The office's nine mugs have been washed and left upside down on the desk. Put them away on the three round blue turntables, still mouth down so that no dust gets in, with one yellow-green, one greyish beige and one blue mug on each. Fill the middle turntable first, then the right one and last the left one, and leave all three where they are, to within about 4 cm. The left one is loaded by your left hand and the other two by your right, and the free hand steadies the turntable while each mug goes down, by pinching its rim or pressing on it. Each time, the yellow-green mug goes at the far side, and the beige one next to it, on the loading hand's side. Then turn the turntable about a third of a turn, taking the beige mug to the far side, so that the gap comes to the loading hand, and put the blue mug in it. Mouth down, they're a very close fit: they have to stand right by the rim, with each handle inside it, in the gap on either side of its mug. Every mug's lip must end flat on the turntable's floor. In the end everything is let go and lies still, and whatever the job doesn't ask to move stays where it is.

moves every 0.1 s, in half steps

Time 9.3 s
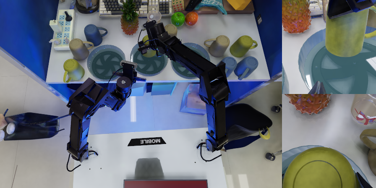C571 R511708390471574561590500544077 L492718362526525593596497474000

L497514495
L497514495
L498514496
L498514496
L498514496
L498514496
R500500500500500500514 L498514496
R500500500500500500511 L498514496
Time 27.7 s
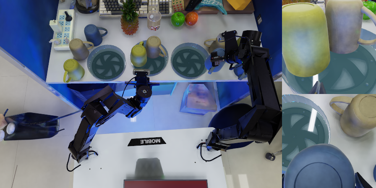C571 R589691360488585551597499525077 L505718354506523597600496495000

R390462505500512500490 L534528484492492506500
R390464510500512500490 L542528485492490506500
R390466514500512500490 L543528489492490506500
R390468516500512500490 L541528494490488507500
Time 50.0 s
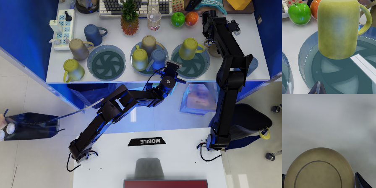C571 R609711391564574522533500406077 L545718361540525588591497459000

L498512496
L498512496
R497474499500496500490 L498512496
R499450498500490500490 L498512496
R498422486501472497490 L498510496
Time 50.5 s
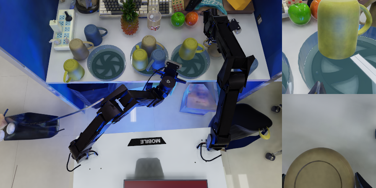C571 R607707390560576525539499408077 L545718361540525588591497459000

R498406477504458494490 L498512496
R493422466504448494490 L498512496
R489446461503444492490 L498510496
R479468455503442492490 L498512496
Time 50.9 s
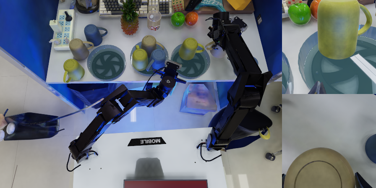C571 R604695381548576543567499426077 L545718361540525588591497459000

R472476454506442493490 L498512496
R462482456506442495490 L498512496
R455488459506442495490 L498512496
R446492470506442495490 L498512496
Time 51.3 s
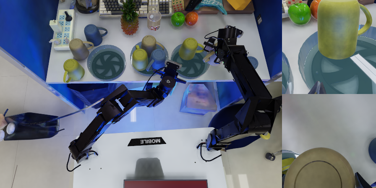C571 R596694370528576558590500457077 L545718361540525588591497459000

R441494477506442495490 L498512496
R438498494506442495490 L498512496
R434502504505442496490 L498512496
R447506514505446496490 L498512496
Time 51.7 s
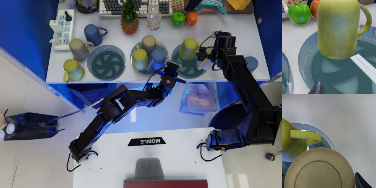C571 R583696366505576565600500493077 L545718361540525588591497459000

R459506517505448496490 L498510496
R479502516505468497490 L498510496
R495500513505488497490 L498512496
R503496512 L498512496
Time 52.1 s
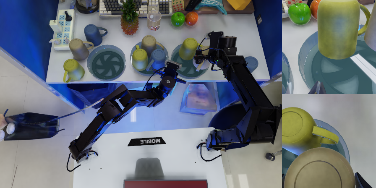C571 R579697367493575565599499512077 L545718361540525588591497459000

R505498511 L498512496
R505498511 L498512496
R504496509 L498512496
R503498507 L498512496
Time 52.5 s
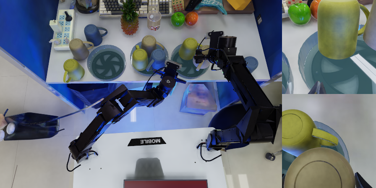C571 R579696368493575566599498512077 L545718361540525588591497459000

R504498505 L498512496
L498512496
L498510496
L498512496
L498512496
R499512503499502503490 L498512496
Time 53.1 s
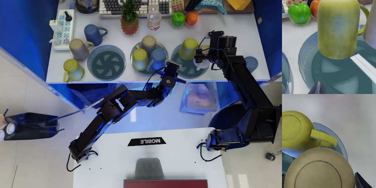C571 R580697368494574567599498511077 L545718361540525588591497459000

R499524503 L498512496
R500532500498502505490 L498512496
R500532500 L498510496
R499530503 L498512496
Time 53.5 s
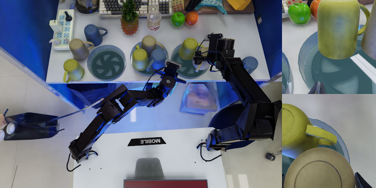C571 R580702369494575566599499510077 L545718361540525588591497459000

R497530504 L498512496
R498526501 L498512496
R498520501 L498512496
R498510501 L498512496
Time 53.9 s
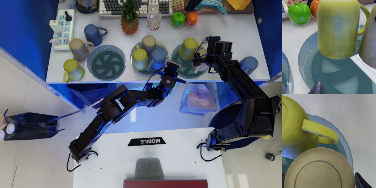C571 R580707369493575566599500511077 L545718361540525588591497459000

R498504501 L498512496
L498512496
L498512496
L498512496
L498512496
L498510496
L498512496
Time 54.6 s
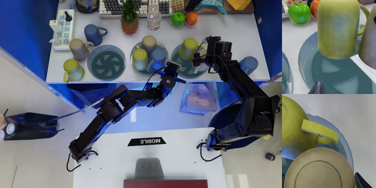C571 R580707369493575566599500510077 L545718361540525588591497459000

R499500498500500500514 L498512496
R499500498500500500512 L498512496
R500500500500500500509 L498512496
L498510496
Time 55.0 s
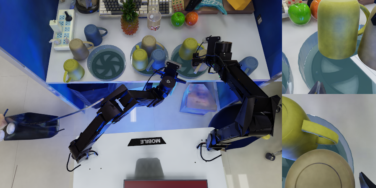C571 R580707369493574567599500510087 L545718361540525588591497459000

L498512496
L498512496
R501484488 L498512496
R501468478 L498512496
R505446469498504501500 L498512496
R512438464497510499500 L498510496
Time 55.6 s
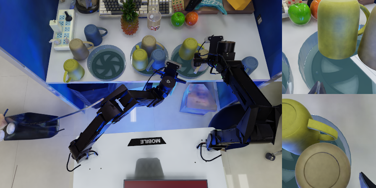C571 R580700365493574567600501509087 L545718361540525588591497459000

R547448467493526499500 L498512496
R579466470488538499500 L498512496
R616484474485546500500 L502512490
R632492476486548502500 L505512487497498504500
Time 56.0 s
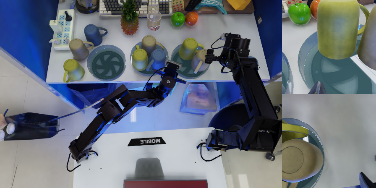C571 R596692361508578562599501486087 L545718361540525588591497459000

R641500481486546504500 L519512469497494504500
R637508480486544504500 L530512455496488502500
R633512482487542506500 L544512448496488502500
R629514484489540505500 L548512451495488503500
